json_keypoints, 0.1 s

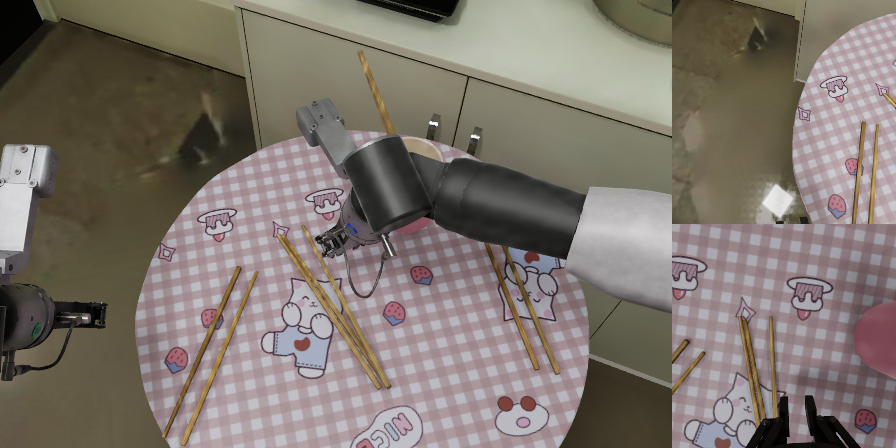R 543 -40 69, 30 6 -95, 17 -99 -1, 15. L 490 271 131, 40 -12 -91, -27 -96 0, 14. Camera 122 73 823, 51 -12 -85, -23 -97 0
{"right": {"points": [507.1, -46.6, 183.1, 539.8, -22.5, 68.9, 545.7, -56.8, 68.6]}, "left": {"points": [441.8, 284.5, 240.4, 485.8, 254.1, 131.6, 494.9, 287.2, 131.4]}}

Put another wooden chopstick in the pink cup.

{"right": {"points": [514.8, -28.6, 172.4, 545.7, -4.3, 57.6, 552.5, -38.7, 57.5]}, "left": {"points": [441.6, 284.6, 240.1, 485.5, 254.0, 131.3, 494.8, 287.5, 131.2]}}
